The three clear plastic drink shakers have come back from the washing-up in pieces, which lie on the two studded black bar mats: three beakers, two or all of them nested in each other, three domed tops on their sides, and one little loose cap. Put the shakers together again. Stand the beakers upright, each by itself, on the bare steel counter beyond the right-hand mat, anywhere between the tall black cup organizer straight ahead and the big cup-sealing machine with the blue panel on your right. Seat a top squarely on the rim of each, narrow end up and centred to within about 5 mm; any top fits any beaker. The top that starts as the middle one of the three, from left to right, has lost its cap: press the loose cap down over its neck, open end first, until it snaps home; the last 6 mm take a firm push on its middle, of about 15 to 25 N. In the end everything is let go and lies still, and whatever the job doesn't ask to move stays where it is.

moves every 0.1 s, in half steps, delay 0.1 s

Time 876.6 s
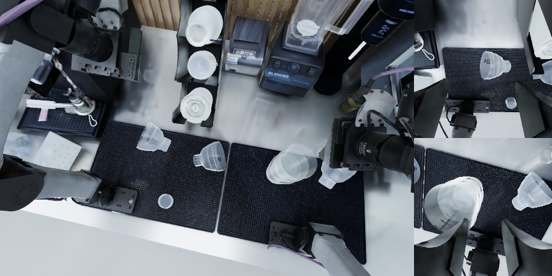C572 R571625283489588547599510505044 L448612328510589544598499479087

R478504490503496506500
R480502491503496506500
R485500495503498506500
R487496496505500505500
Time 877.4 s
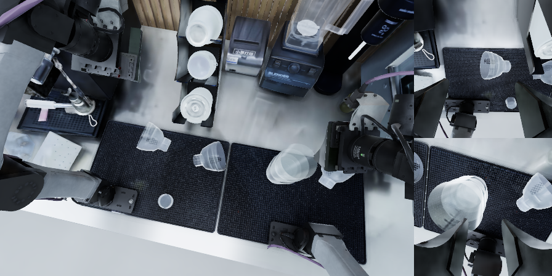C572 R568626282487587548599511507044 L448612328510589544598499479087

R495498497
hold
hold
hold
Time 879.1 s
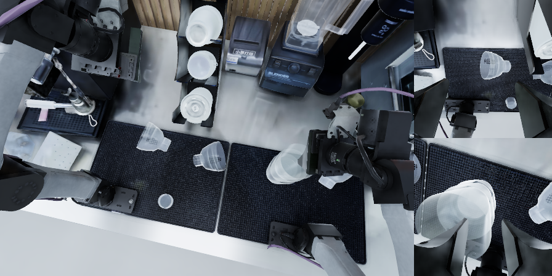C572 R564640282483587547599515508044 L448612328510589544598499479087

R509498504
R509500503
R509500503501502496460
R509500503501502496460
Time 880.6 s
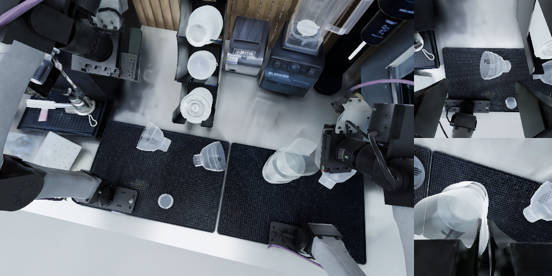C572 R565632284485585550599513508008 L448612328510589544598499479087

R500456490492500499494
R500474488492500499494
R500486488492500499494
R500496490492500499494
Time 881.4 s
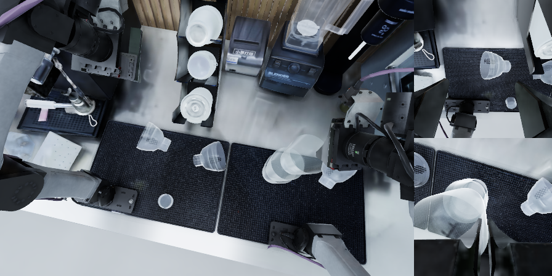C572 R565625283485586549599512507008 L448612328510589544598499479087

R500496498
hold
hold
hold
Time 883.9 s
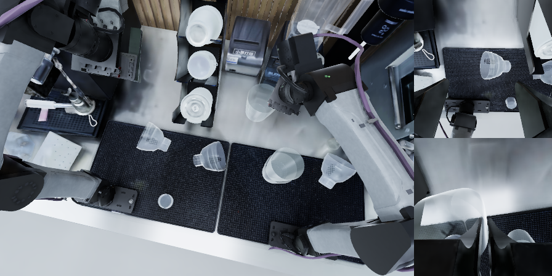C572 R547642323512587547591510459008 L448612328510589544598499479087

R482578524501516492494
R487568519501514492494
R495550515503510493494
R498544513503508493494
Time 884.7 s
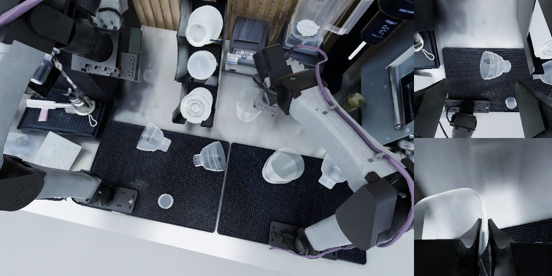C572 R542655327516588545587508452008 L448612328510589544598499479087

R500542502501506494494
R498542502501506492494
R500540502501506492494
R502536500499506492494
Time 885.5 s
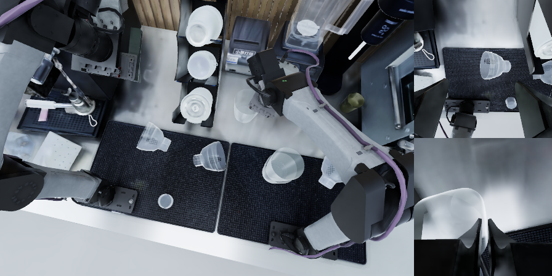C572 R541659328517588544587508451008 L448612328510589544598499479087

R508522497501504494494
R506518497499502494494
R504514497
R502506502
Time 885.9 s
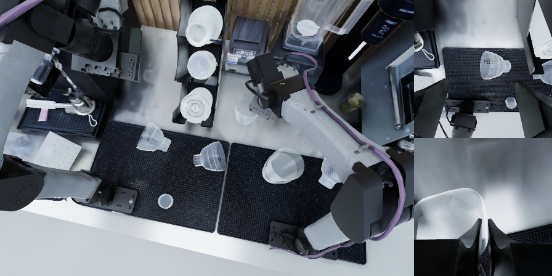C572 R542661327520588544586506450008 L448612328510589544598499479087

R500502500
hold
hold
hold
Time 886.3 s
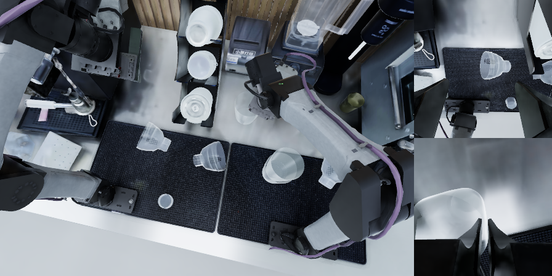C572 R542662328521587544586505449008 L448612328510589544598499479087

R498504502502500502494
R499506504
R499514504503500504494
R501518504
R502522502
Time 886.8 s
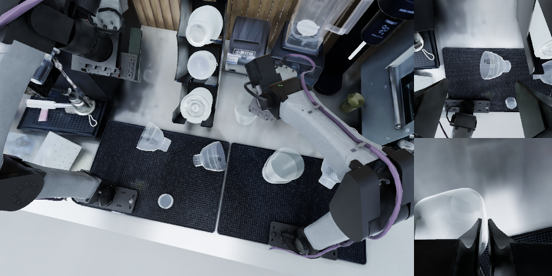C572 R542663328520587545586506450008 L448612328510589544598499479087

R502520500500500502494
R502512502
R501506504
R501502504498500502530
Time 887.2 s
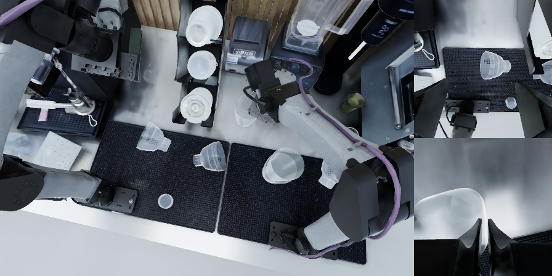C572 R542666327520587545586506450008 L448612328510589544598499479087

R502502502498500502530
R502502502498500502523
hold
hold
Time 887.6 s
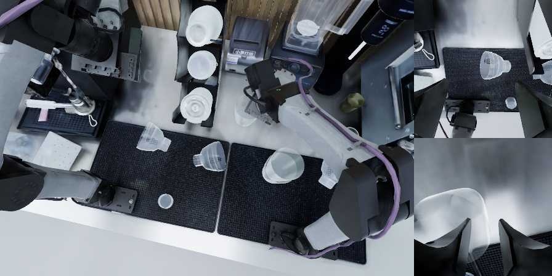C572 R542666327520587545586506450036 L448612328510589544598499479087

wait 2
R503492485492500499500
R509482474487500498500
R513448471487496494500
R512414475491492494500
R502392457496480489500
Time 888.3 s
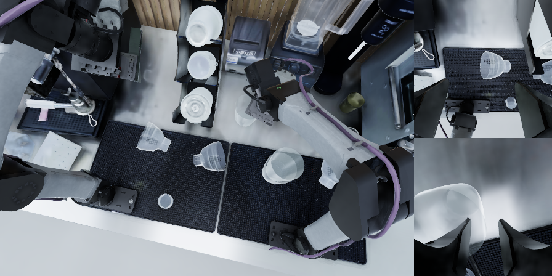C572 R542664326521589541586503450036 L448612328510589544598499479087

R494384432497468486500
R495396405495462485500
R492406398497460484500
R498424399495462485500
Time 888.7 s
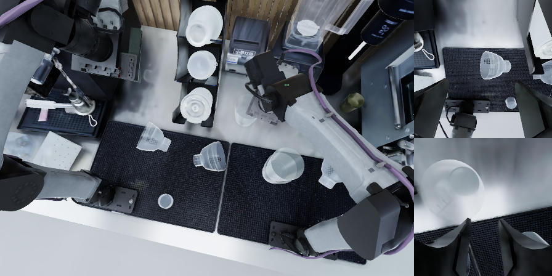C572 R540651319518588543592501461036 L448612328510589544598499479087

R508454421495474485500
R515468416493474483505
R518472407491472483505
R518464395493466483500
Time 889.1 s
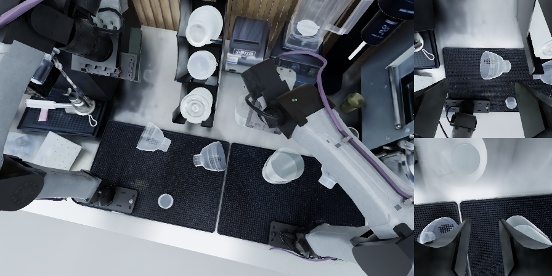C572 R537645308515588545597497474039 L448612328510589544598499479087

R519462417497474486500
R520464419500474488500
R522474421500474490500
R520476421500474490500
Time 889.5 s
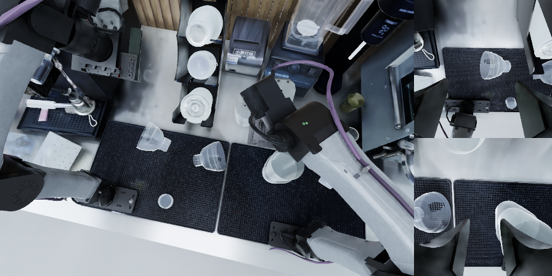C572 R537640297511588546599495487041 L448612328510589544598499479087

R522474429503476491500
R519480450501484492500
R522490455500486490500
R523496457498486490500
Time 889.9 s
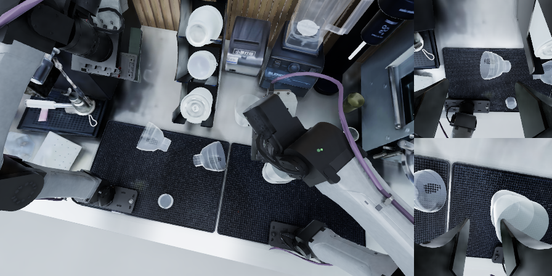C572 R537637289507588548600494496041 L448612328510589544598499479087

R525496457500486490500
R525492461503486491500
R524492463503486493500
R524492465501488492500
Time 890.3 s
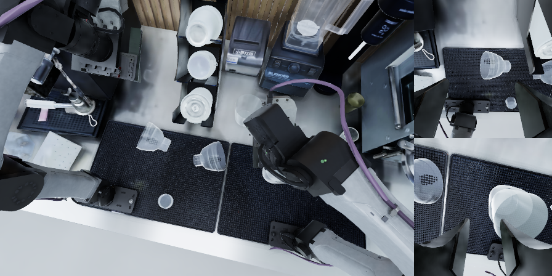C572 R538638285505588548600493501041 L448612328510589544598499479087

R522492465501488492500
R521494468501488492500
R520496474501490492500
R520494478501494494500
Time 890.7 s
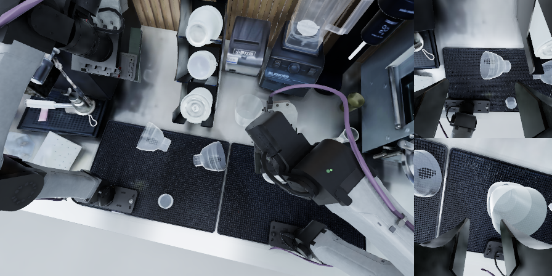C572 R538638283504588548600492505041 L448612328510589544598499479087

R519494482501494494500
R519494482501494494500
R517494483501494494500
R517494483501496494500
R516494487501496496500
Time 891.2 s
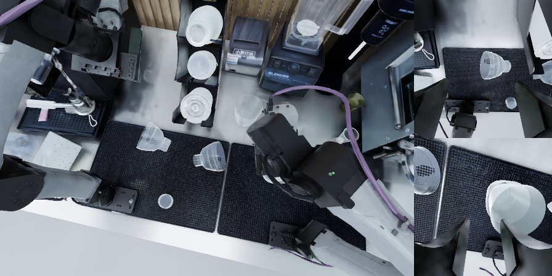C572 R539638282504588548599492507041 L448612328510589544598499479087

R513498492
R510500498
R504500501
hold
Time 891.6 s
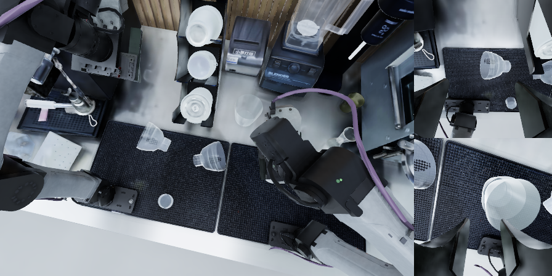C572 R541637280505588548599490508041 L448612328510589544598499479087

hold
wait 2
R492504510503500504500
R485506519505498507500
R486522525505498507500
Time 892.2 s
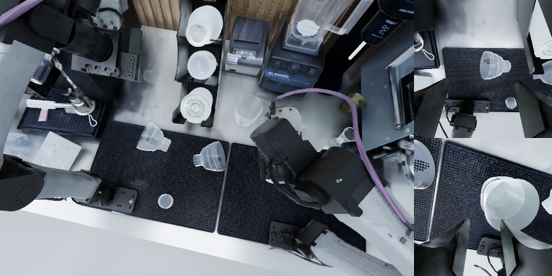C572 R541637280505587548599490509041 L448612328510589544598499479087

R487534529506498509500
R492546526506500509500
R496548521504502511500
R493540516504500511500
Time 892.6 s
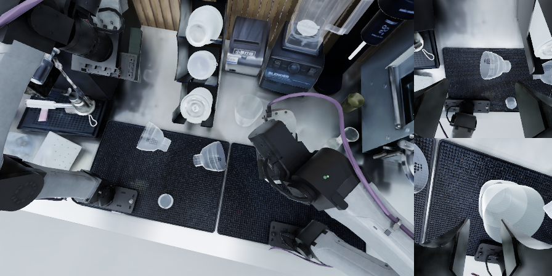C572 R542645281507588547599487509041 L448612328510589544598499479087

R490532514504500511500
R488522510504500511500
R487518508502500512500
R485508509504500511500
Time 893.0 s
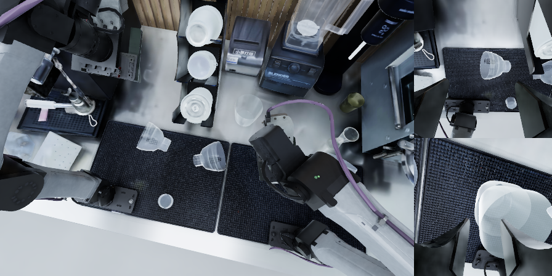C572 R544651281508588547599486509041 L448612328510589544598499479087

R486500511504500511500
R483496509504500511500
R483496509504500511500
R485496509502500512460
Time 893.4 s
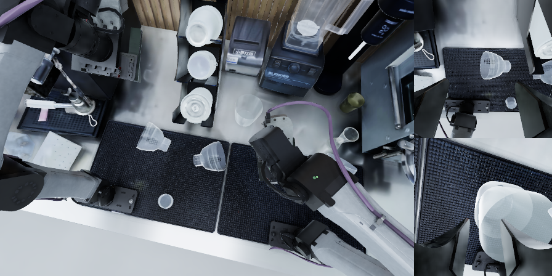C572 R544652281508588547599487508041 L448612328510589544598499479087

R485496509502500512460
R487496506502500510480
R491498504501500506495
R491498504501498506495
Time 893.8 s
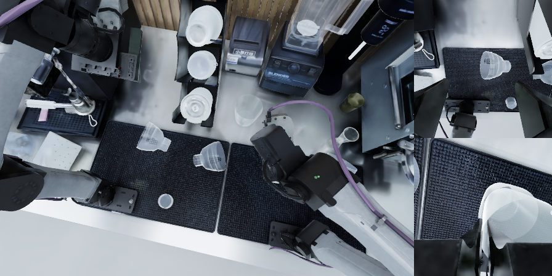C572 R544652281506588547599489508006 L448612328510589544598499479087

R491498504503498506495
R494488503501500504495
R496478501
R498460500
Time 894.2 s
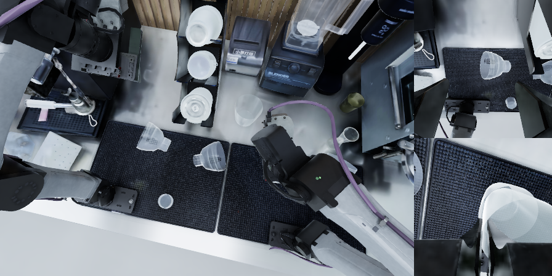C572 R543652282504588548599491509006 L448612328510589544598499479087

R500440502
R504428501
R511430496497502494495
R515444491495502493495
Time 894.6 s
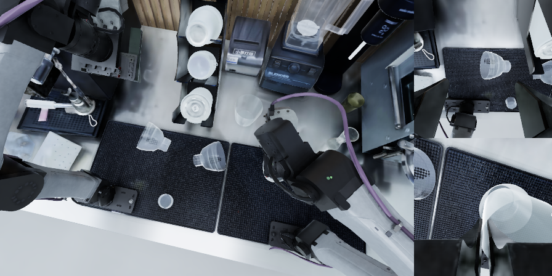C572 R541643283500586550599495509006 L448612328510589544598499479087

R517454491492502491495
R519476491490502490495
R519490491490502488495
R516500489492500487495
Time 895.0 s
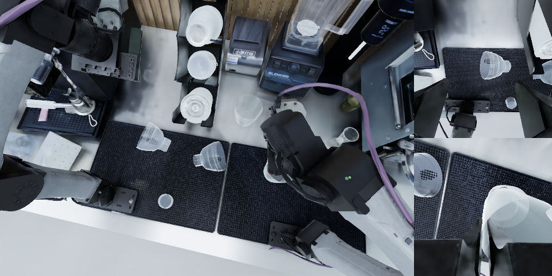C572 R541636284499586551600496508006 L448612328510589544598499479087

R515500491492500489495
R513498494494500491495
R511496494494500491495
R509496496496500491495
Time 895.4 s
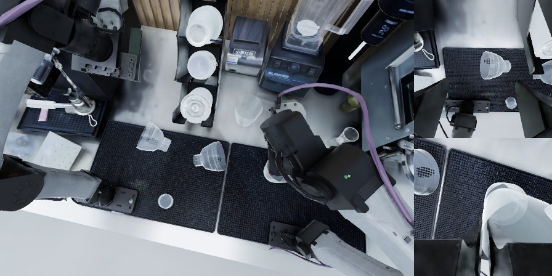C572 R542637283501587549599494509006 L448612328510589544598499479087

R508496499497500494495
R508498499
R506498501
R504498501
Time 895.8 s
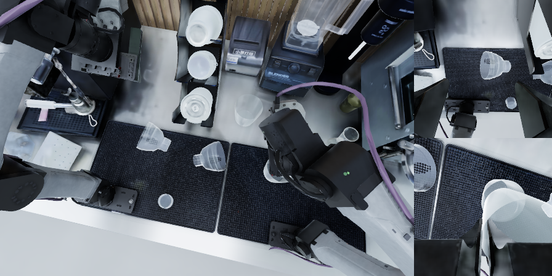C572 R542636282502588547599493509006 L448612328510589544598499479087

R503498504
R503500504
R503500504
hold
hold
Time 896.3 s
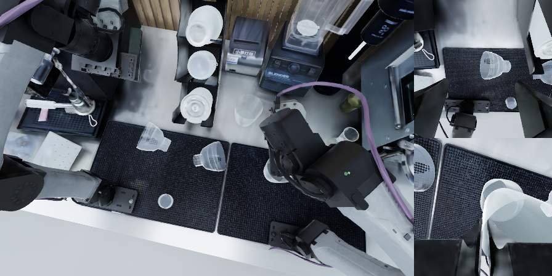C572 R543636282503588547599492509006 L448612328510589544598499479087

hold
hold
R501492506499488496495
R504484511497476492495
R515478536497474494495
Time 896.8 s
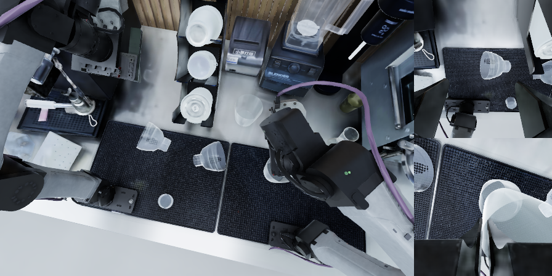C572 R544635283503588548599490512006 L448612328510589544598499479087

R522480555498474498495
R524486565498474502495
R520500567499474504495
R518508574501474508495
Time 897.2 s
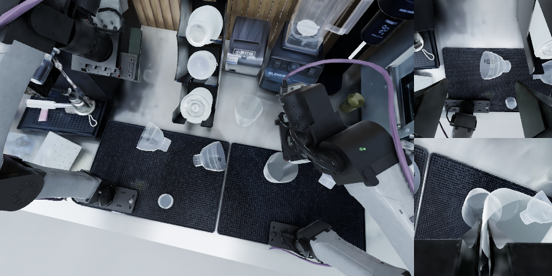C572 R551633291505588547598486516006 L448612328510589544598499479087

R520516578504476509495
R507510560506478511495
R507512560508478511495
R511520563508478511495
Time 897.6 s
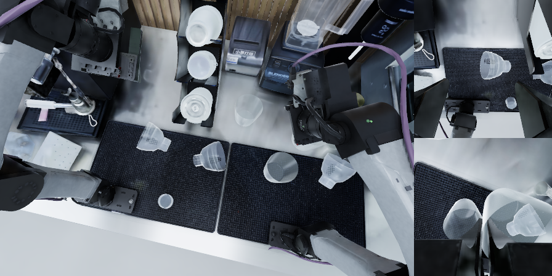C572 R558635300503589545597486522006 L448612328510589544598499479087

R525532573506480511495
R513528559506482511495
R510534555508480511495
R512540555508480511495
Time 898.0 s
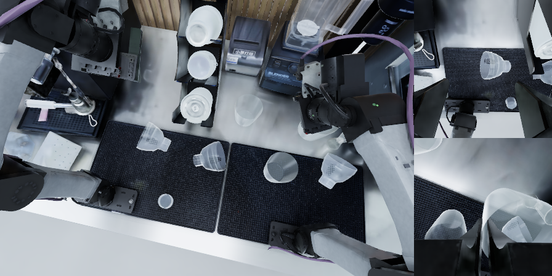C572 R565639308501589546596486525006 L448612328510589544598499479087

R525554560508480509495
R513548548506484509495
R511554537502486510495
R510556531502488510495
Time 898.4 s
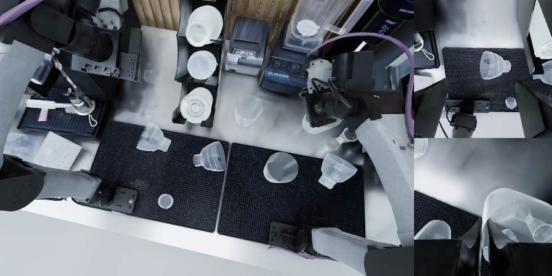C572 R571645315499588547595486528006 L448612328510589544598499479087

R515562526500490510495
R514564522498492511495
R499544518500492510495
R491536518502490510495
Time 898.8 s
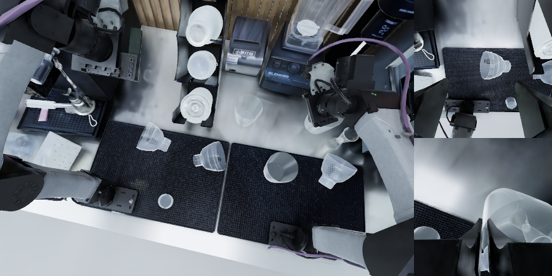C572 R577652317498589545595487529006 L448612328510589544598499479087

R488536514504490509495
R488540510502492510495
R489540508500492510495
R487536508500492510495
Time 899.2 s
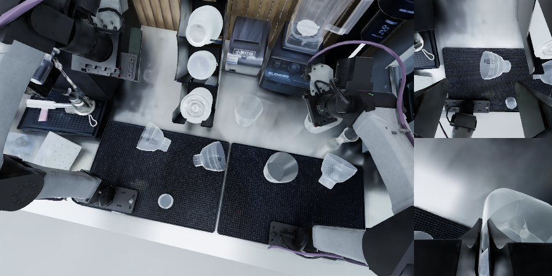C572 R578656319498589545594487530006 L448612328510589544598499479087

R487534508502492512495
R487534506502494512495
R487536506500494510495
R485530507500494510495
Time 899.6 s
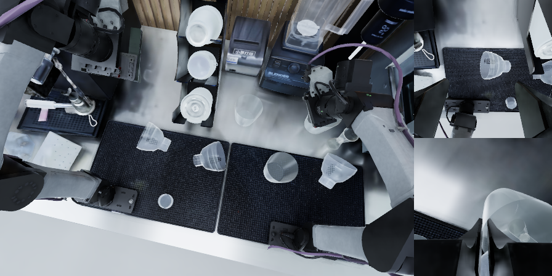C572 R579658319497589545594488531006 L448612328510589544598499479087

R483524505500492510495
R482520503502494510495
R482518501502494510495
R482518501502494510495
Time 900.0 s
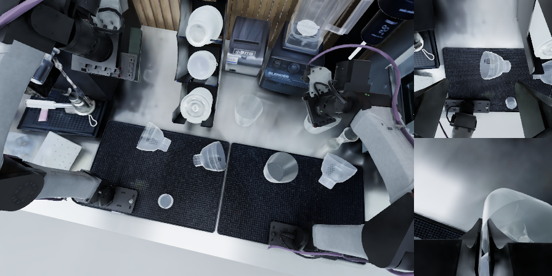C572 R580660320497590544594488531006 L448612328510589544598499479087

R482518499502494510495
R484514501502496510495
R488506502501496506495
R492502503
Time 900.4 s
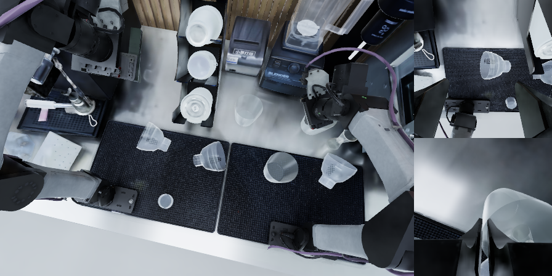C572 R578662320493589545594491533006 L448612328510589544598499479087

hold
hold
hold
hold
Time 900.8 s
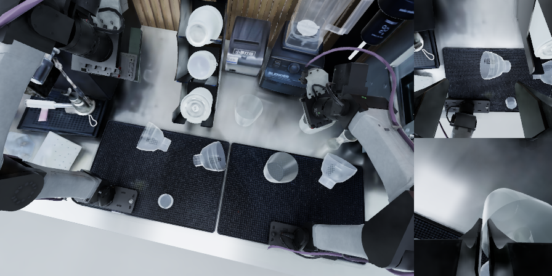C572 R577662320492589545594492534006 L448612328510589544598499479087

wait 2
R502504500
R500508502500502500495
R500516502
R500522502
R500522500
R502520500
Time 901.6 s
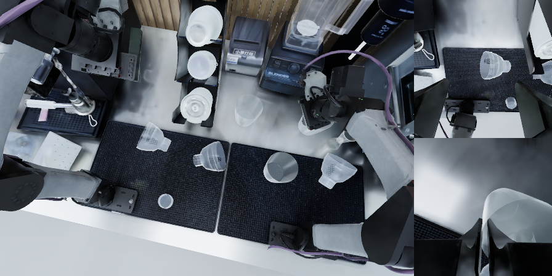C572 R577665320491589544594492534006 L448612328510589544598499479087

R501510504
R501502506
R501498506502502500530
R501498504502502500530
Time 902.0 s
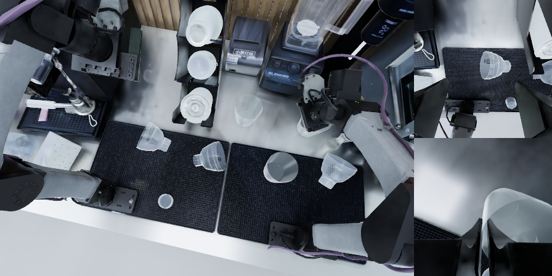C572 R577667319491589544594492534009 L448612328510589544598499479087

R500498502500502500523
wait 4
R499494486492500501500
R497488474486502501500
R495456472486502501500
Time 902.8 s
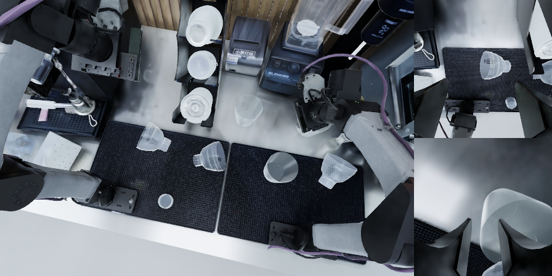C572 R577667319491589544594492534035 L448612328510589544598499479087

R492426479490504500500
R471408487496502499506
R448402485500500498506
R424420473501494496508
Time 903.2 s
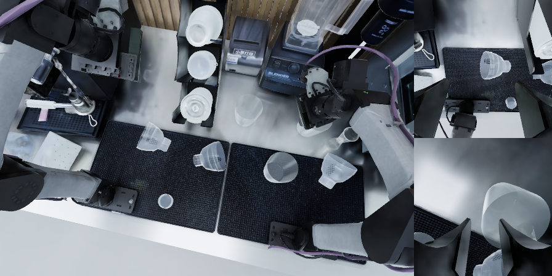C572 R575659319491591541594494534039 L448612328510589544598499479087

R416434464503490495505
R424450463503492495500
R428458462505492495500
R430464460506492497500
